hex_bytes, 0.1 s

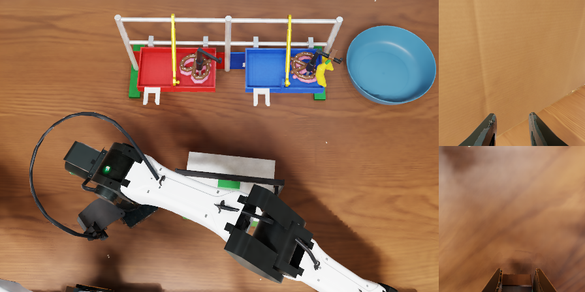R -184 860 167, -14 98 -10, -61 0 79, 21. L -539 599 103, -83 4 56, 56 0 83, 24. Camera 901, -1 94 33, 100 1 0

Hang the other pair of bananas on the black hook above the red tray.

7D58337B27E984C870E48800800800800800800BB1
